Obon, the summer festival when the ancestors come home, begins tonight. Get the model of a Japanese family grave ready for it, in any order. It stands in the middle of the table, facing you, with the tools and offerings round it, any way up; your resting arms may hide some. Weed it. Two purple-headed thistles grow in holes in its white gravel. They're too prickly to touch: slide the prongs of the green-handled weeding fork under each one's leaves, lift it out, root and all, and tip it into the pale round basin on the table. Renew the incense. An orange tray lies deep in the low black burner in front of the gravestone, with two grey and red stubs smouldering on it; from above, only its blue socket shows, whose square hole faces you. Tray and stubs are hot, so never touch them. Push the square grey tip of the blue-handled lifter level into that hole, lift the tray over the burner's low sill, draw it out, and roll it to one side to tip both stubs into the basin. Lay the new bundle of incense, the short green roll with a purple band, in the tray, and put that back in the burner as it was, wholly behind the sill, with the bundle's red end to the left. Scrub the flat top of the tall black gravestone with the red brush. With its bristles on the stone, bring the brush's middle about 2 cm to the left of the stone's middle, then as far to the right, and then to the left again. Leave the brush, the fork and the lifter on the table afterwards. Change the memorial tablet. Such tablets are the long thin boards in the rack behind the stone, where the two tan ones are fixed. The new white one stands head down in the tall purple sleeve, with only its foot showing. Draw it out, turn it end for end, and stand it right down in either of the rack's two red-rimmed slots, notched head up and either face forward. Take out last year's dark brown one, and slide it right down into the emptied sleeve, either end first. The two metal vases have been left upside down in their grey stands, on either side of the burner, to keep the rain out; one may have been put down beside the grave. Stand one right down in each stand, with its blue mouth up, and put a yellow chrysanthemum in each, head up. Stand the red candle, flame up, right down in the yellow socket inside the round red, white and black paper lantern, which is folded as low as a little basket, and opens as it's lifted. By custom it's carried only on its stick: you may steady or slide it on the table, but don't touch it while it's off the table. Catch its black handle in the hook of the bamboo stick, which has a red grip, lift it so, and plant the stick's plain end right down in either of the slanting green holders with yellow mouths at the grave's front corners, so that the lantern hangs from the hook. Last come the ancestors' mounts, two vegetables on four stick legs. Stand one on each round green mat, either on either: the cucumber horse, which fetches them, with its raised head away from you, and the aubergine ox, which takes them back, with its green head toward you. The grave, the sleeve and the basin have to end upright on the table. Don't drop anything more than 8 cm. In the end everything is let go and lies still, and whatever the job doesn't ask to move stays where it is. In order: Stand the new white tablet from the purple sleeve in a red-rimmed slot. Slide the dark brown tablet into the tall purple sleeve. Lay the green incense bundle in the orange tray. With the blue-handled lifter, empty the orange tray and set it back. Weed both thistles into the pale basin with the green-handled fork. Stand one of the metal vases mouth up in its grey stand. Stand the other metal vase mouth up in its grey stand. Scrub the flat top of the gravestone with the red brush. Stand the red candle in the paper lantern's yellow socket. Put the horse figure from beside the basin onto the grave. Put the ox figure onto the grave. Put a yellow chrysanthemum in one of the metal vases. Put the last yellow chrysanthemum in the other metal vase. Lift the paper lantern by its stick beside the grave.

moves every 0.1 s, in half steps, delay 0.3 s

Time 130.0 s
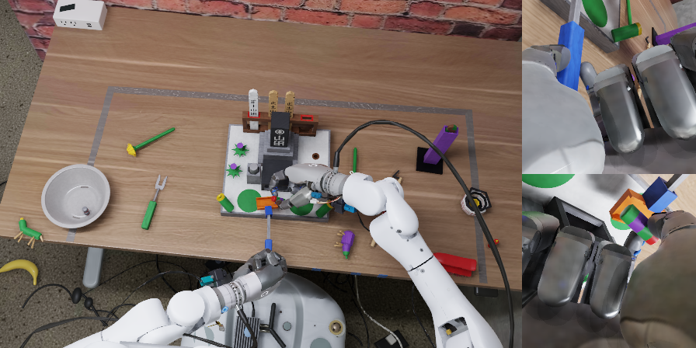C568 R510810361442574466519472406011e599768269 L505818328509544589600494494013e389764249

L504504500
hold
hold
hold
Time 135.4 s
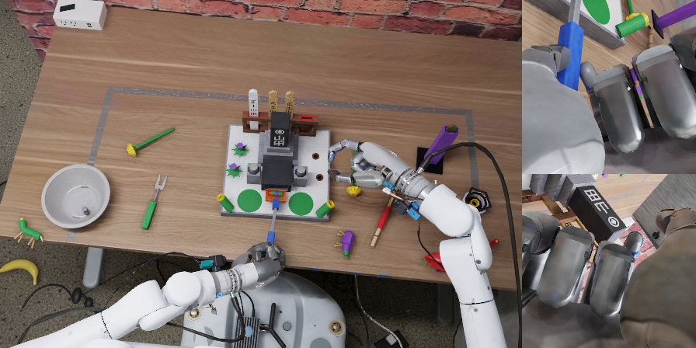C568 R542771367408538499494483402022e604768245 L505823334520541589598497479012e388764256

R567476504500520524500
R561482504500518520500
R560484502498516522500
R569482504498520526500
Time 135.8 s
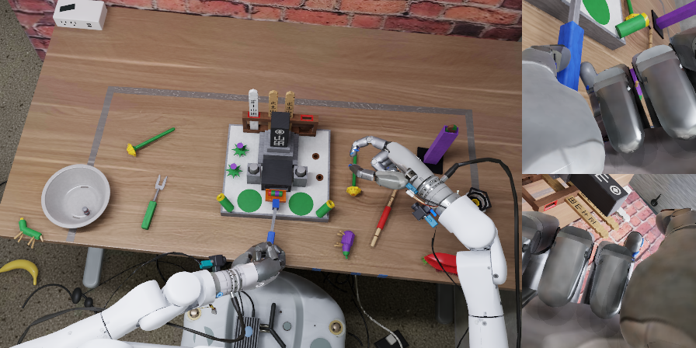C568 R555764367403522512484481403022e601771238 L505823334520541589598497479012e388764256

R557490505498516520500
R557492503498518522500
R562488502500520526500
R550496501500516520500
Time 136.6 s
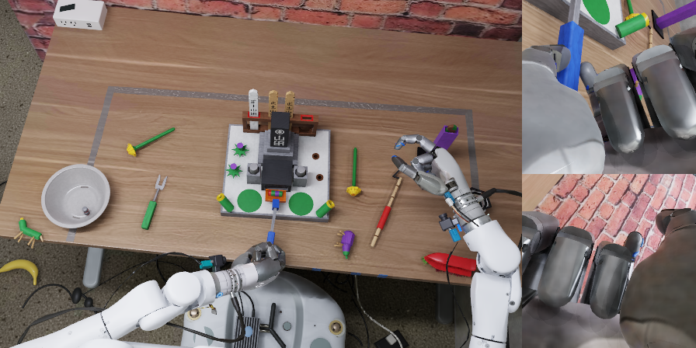C568 R575758368406492532471475408022e593776231 L505823334520541589598497479012e388764256

R524502502499510512500
R522502502499510512500
R520502500499508512500
R518500500501508510500
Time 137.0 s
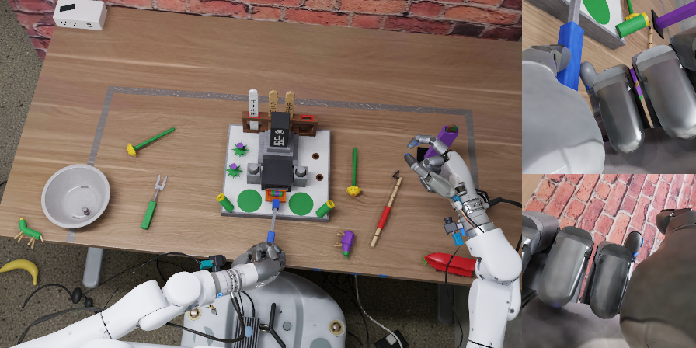C568 R580758369409483539467471410022e590778230 L505823334520541589598497479012e388764256

R518500500501508508500
R516500500499508510500e493502491
R514500499499506508500
R506504499
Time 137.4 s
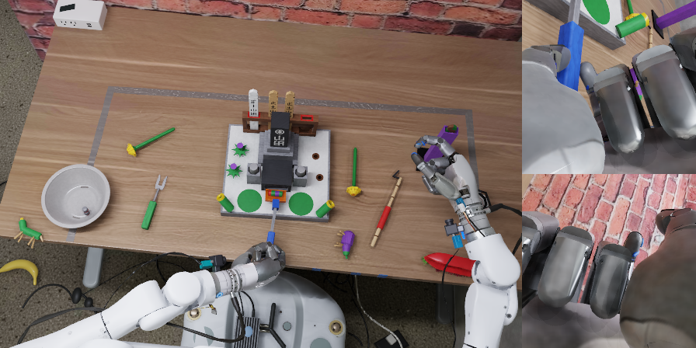C568 R584758369413477543465468412022e587779229 L505823334520541589598497479012e388764256

R504502500
hold
hold
hold
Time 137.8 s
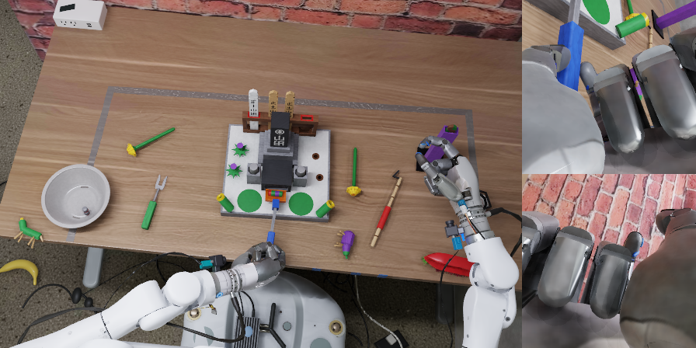C568 R585758369414475545464467413022e587779228 L505823334520541589598497479012e388764257

hold
L499500508
L498500516498502502491
L498498526
L499496536
L501498536
L501498534
L501498532
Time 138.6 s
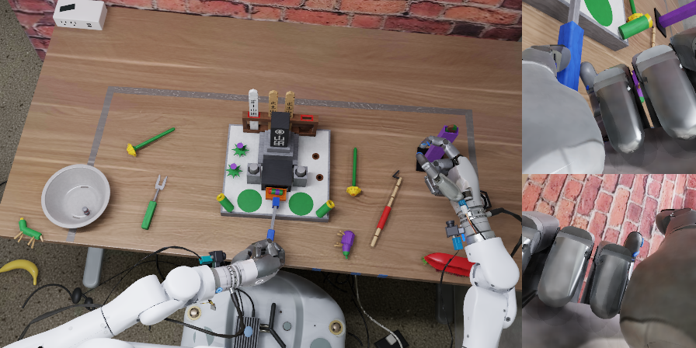C568 R585758369414475545464467413022e587779228 L505824337521542588598498478012e389765259

L501500532
L501502532
L503500530
L502500526
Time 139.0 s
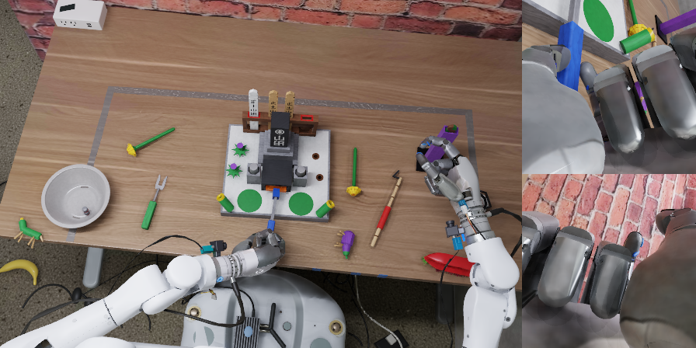C568 R585758369414475545464467413022e587779228 L505824343521542588598498478012e391766262

L502498522
L502500516
L503500516
L503500516
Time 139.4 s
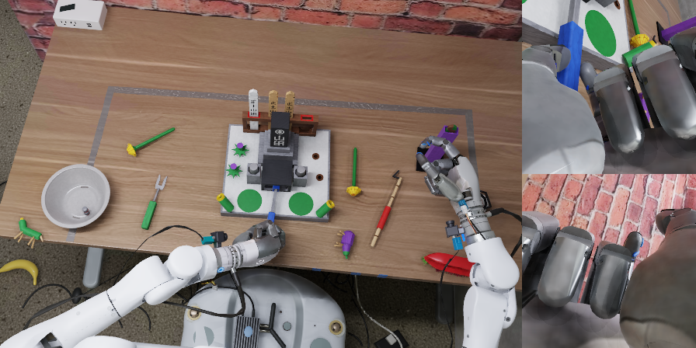C568 R585758369414475545464467413022e587779228 L505824348520542588598498478012e392767264

L501500514
L501504510
L503508506
L502502504
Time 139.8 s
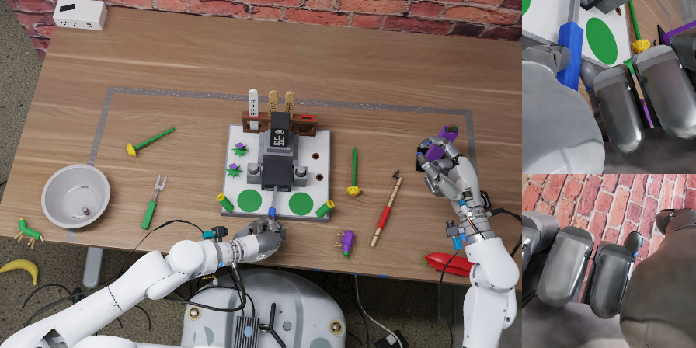C568 R585758369414475545464467413022e587779228 L505825351520542588598498479012e393768266

hold
L502496502
hold
hold
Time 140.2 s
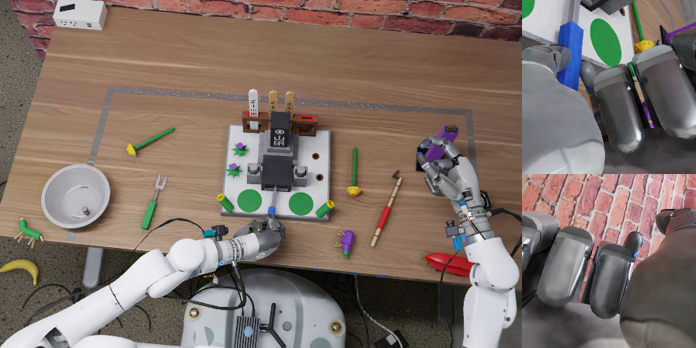C568 R585758369414475545464467413022e587779228 L505825351520542588598498479012e394769266

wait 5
L500500500498500500491
L500500500496500500491
L500500502494498501491
L500498504494498501491
L500498504494498501491
L500498504496496500491
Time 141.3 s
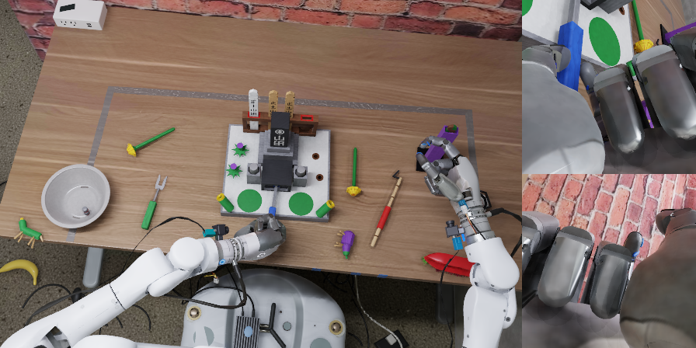C568 R585758369414475545464467413022e587779228 L506825351520545587598497479012e394769267

L500498504496496500491
L500500500494498501491
L498500498
L496502496
